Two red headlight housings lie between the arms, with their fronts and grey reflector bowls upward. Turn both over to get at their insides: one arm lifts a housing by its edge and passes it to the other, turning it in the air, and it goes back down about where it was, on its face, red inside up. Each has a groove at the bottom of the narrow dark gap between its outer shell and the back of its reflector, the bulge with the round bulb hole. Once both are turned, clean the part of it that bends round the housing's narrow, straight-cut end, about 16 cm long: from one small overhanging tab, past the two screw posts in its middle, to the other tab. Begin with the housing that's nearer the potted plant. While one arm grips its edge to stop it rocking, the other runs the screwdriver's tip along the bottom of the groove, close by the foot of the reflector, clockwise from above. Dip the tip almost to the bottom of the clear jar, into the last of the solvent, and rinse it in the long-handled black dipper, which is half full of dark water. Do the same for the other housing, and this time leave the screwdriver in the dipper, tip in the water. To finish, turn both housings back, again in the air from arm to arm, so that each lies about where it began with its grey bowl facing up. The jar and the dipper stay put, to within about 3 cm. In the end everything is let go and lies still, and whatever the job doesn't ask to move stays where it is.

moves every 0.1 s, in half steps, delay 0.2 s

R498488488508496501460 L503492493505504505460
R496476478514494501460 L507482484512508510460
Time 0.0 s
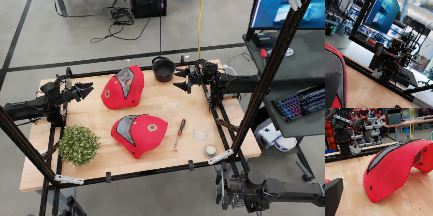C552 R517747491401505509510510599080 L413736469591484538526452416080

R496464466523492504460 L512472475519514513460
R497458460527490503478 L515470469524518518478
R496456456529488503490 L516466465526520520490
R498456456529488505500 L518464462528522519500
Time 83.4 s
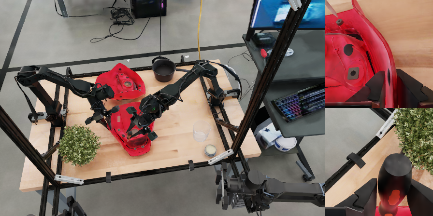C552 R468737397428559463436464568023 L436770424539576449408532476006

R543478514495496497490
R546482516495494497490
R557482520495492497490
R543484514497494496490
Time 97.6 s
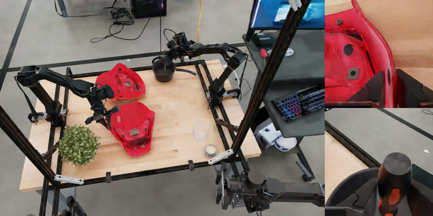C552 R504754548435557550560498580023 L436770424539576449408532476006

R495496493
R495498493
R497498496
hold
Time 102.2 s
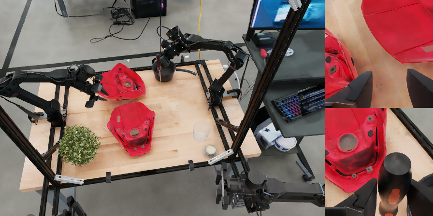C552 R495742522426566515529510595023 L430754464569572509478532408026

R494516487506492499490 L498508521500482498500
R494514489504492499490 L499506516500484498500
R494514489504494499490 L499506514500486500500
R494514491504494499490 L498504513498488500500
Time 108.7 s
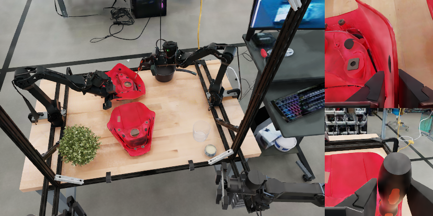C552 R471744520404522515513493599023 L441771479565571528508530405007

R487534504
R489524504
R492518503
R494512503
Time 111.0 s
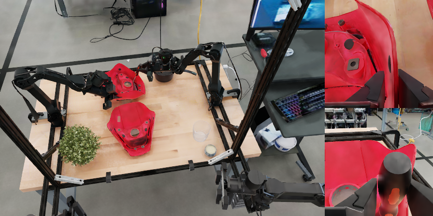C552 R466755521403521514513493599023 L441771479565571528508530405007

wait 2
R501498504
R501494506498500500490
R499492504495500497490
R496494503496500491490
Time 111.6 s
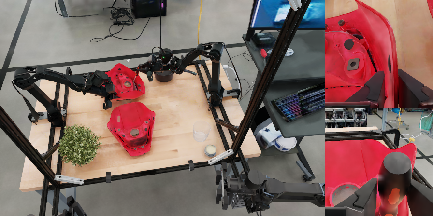C552 R467755521404522514513494599023 L441771479565571528508530405007

R492492501495500485490
R490492500495500483490
R488494500494500479490
R487494496496500476490
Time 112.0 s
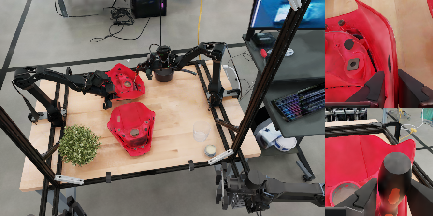C552 R466755522406532514513497599023 L441771479565571528508530405007

R486496492496500476490
R488498490496502478490
R489500484495502483490
R492504477493500485490
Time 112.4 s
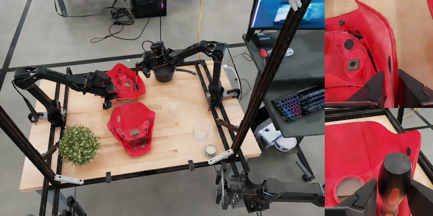C552 R463754520413547513513498599023 L441771479565571528508530405007

R495502470496500491490
R498502466499500492490
R499500464
R501500463
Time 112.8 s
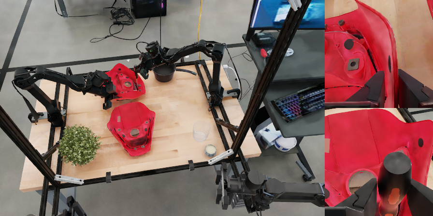C552 R462755515417555512514499599023 L441771479565571528508530405007

R502498477
R503498483
R503498483
R504500479
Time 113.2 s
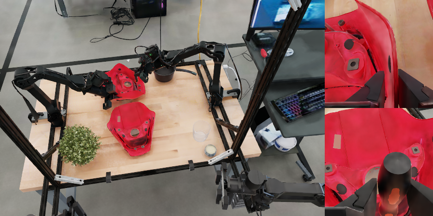C552 R463755510418556512513499599023 L441771479565571528508530405007

R502498487
R503498491501500504490
R504496491
R504498489
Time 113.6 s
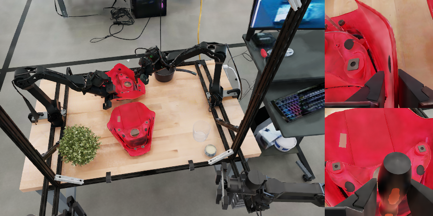C552 R463755507417555512513499599023 L441771479565571528508530405007

R502498489498500502490
R503500491
R505496493497500505490
R503496493
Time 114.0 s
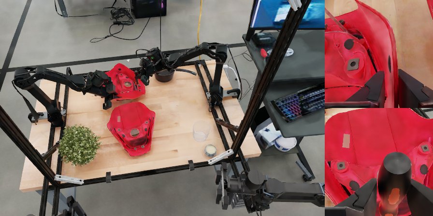C552 R464755505417554512513499599023 L441771479565571528508530405007

R501498496
hold
hold
hold
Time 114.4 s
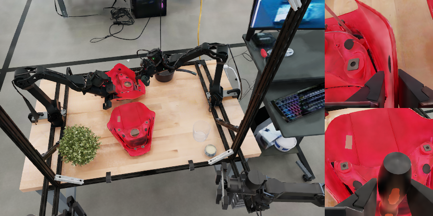C552 R465755504416553511514500599023 L441771479565571528508530405007

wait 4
R500502500
R498504502
R500508500
R500506500
R500508500
R500508500
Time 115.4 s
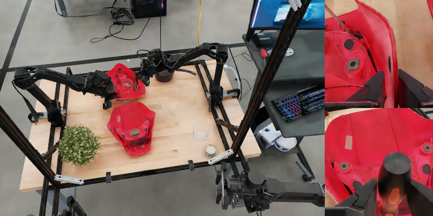C552 R464756504415552511514500599023 L441771479565571528508530405007

R500500500
hold
hold
hold
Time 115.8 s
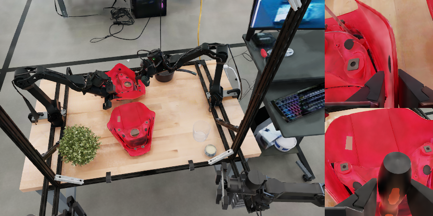C552 R464756504415552511514500599023 L441771479565571528508531405007

hold
R498496500
R498494498
R501494496
R505496493499500504490
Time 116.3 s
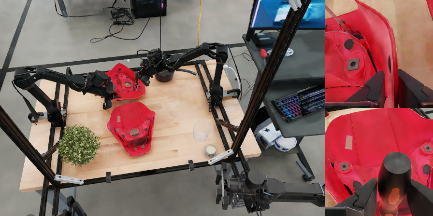C552 R464755504416553511514500599023 L441771479565571528508531405007

R506496491495500507490
R508498490496500509490
R508494490494500511490
R509498492492500512490
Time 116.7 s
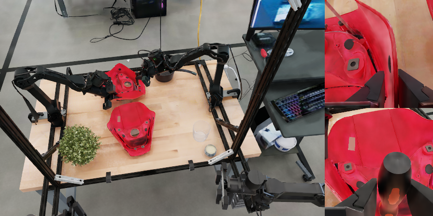C552 R466755502414550511514503599023 L441771479565571528508531405007

R509498494492500514490
R509500494493500516490
R510500498491500516490
R508498501491502516490
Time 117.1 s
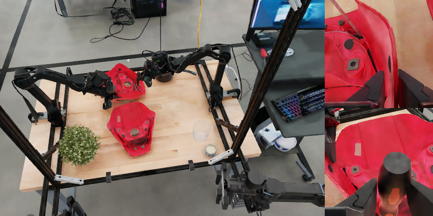C552 R467755501410542508513509599023 L441771479565571528508531405007

R508500501491502516490
R508502501491502518490
R504502499490500514490
R500502500492500510490
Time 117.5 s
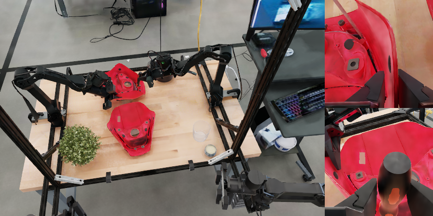C552 R469755501406532507514517598023 L441771479565571528508531405007

R498500500497500505490
hold
hold
hold
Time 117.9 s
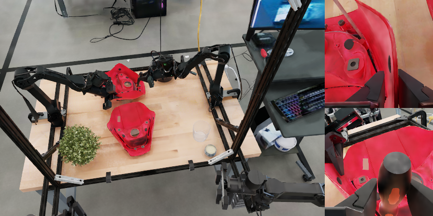C552 R469755501404529507513521597023 L441771479565571528508531405007

hold
R507480503
R515456505
R526434509
R532422510
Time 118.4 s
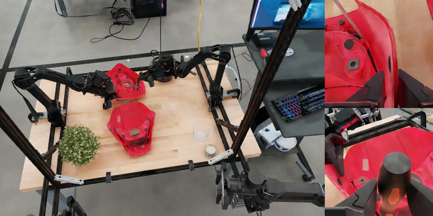C552 R470751502404529507513521597023 L441771479565571528508531405007

R543426490504492499490
R552440470508486499490
R553458454509480496490
R550466450509480496490
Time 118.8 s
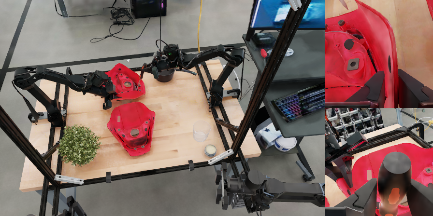C552 R478737500404529503509519598023 L441771479565571528508531405007

R531480468506486497490
R532484466506486499490
R541486456508482497490
R530490464506486497490
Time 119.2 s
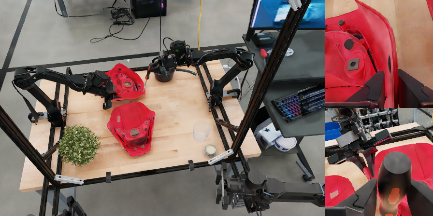C552 R485731493405531494498515599023 L441771479565571528508531405007

R532492464506486497490
R543490456508482499490
R532494466506486499490
R530496464506486497490
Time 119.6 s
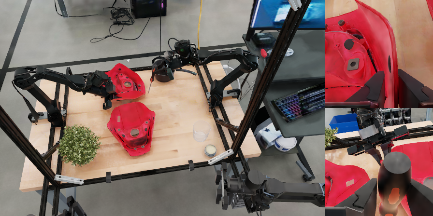C552 R493729484407533484487510599023 L441771479565571528508531405007

R540494454506482497490
R532494466504486499490
R532498466506484499490
R543498456508480497490
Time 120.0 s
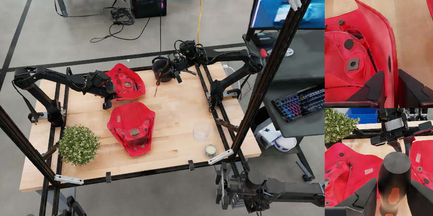C552 R500728477410535475476507597023 L441771479565571528508531405007

R532498466506486497490
R533498468504486497490
R543500458505482495490
R533500468504486497490
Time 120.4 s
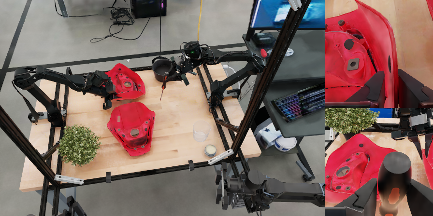C552 R507727470413537468467504594023 L441771479565571528508531405007

R533500468504484497490
R543502458506480497490
R535500467504484497490
R535498469506484497490
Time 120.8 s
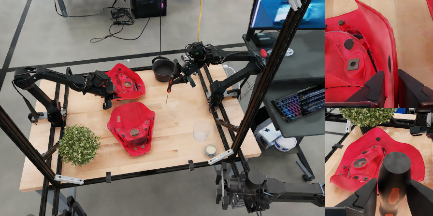C552 R515727462419541457454503589023 L441771479565571528508531405007

R543500460505480495490
R535498467504484497490
R533498470504484497490
R545498459506478497490
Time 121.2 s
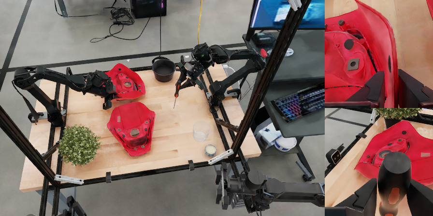C552 R523727455426544449443501582023 L441771479565571528508531405007

R535498467504484497490
R533498468504484497490
R543496460505478495490
R535496467503482495490
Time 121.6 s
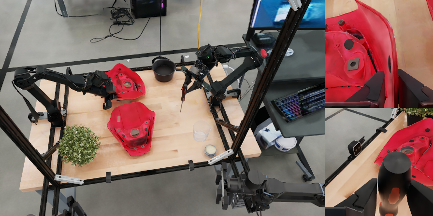C552 R530727449433547443435500576023 L441771479565571528508531405007

R533496468504484497490
R543496458505478495490
R535496467504482497490
R533498470504484497490
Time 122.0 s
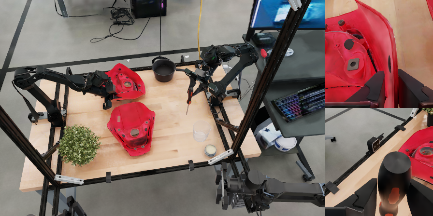C552 R539725441443549434424499565023 L441771479565571528508531405007

R543498460506480497490
R535496469504484497490
R533500470502484498490
R543504460504480497490
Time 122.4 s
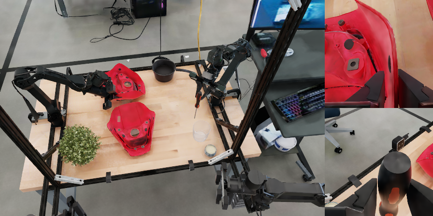C552 R546724435452552429417499555023 L441771479565571528508531405007

R535504467504486497490
R521524480502492500490
R515546481502494500490
R511568484502494500490
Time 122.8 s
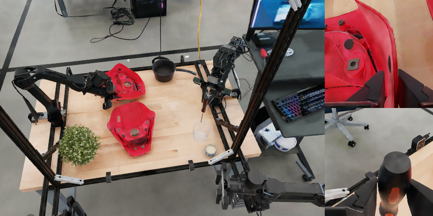C552 R552727429460555427412499547023 L441771479565571528508531405007

R503570493
R498546500
R500542500
R500546500
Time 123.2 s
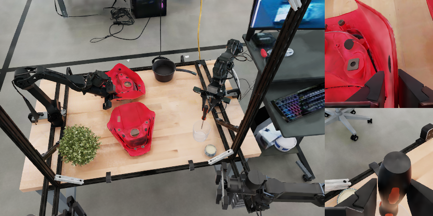C552 R554739427463556426410499545023 L441771479565571528508531405007

R498550500
R500536498
R500532498
R500532500
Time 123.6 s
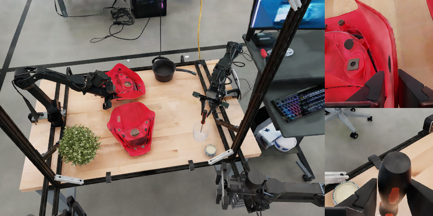C552 R554747427462556426411499545023 L441771479565571528508531405007

R498524500
R500516500
R500512500
R500512500
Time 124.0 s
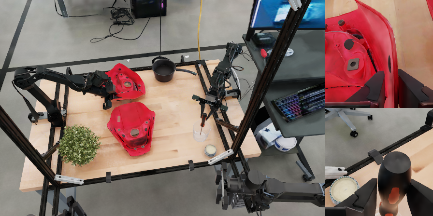C552 R554752427463556426410499544023 L441771479565571528508531405007

R500512500
R498512500
R500510500
R500510500
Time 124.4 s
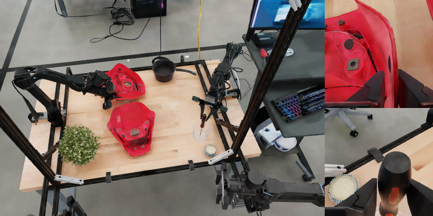C552 R554755427463556426410499544023 L441771479565571528508531405007

R500508500
hold
hold
hold
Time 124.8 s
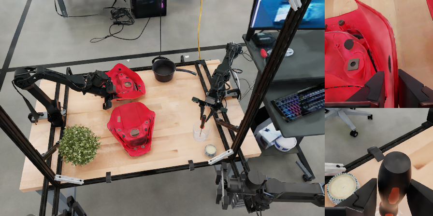C552 R554756426463556426410499544023 L441771479565571528508531405007

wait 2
R500476500
R500452502
R500420502
R500402502
R500390502
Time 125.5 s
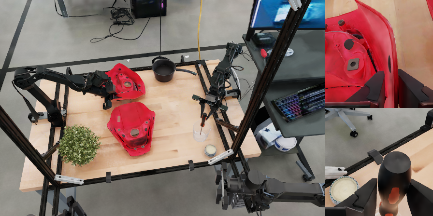C552 R554748427462556426411499545023 L441771479565571528508531405007

R502388502
R488422525509498503490
R474458549518496507490
R469494565524496510490
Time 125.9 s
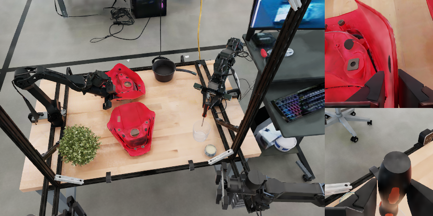C552 R553728428462557427411498545023 L441771479565571528508531405007

R471508566525494512490
R483508540514496508490
R483508540514496508490
R479514553518496509490
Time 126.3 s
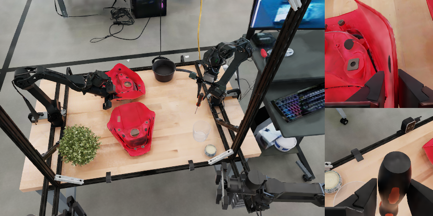C552 R547728440462565435409486540023 L441771479565571528508531405007

R483510542514496508490
R485512539514496508490
R479516553516496509490
R483512542514496508490
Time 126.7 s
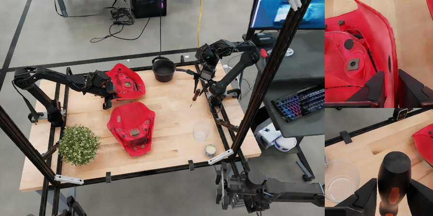C552 R544730449459568440410479538023 L441771479565571528508531405007

R481510540512496508490
R475512551514498510490
R481510540514496510490
R481510540514496508490
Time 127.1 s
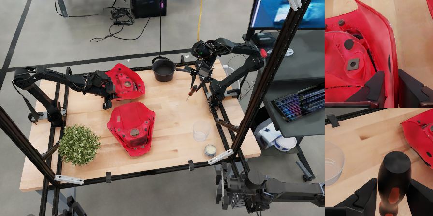C552 R540733460455571446411469533023 L441771479565571528508531405007

R475516553516496509490
R481512542512496508490
R483510540513496506490
R479512555516496507490
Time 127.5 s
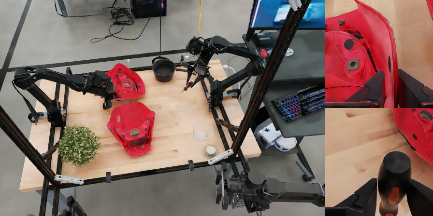C552 R535736468454574451411462527023 L441771479565571528508531405007

R485508541514496508490
R486508543513494506490
R482510556515494505490
R486506547511494506490
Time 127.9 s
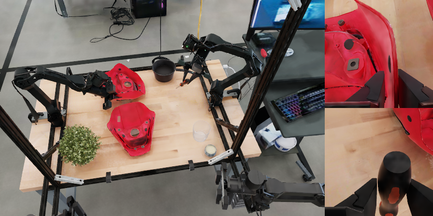C552 R532738477452576456412458523023 L441771479565571528508531405007

R488504545511494506490
R486504557513494506490
R488504545511494506490
R490502545511492504490
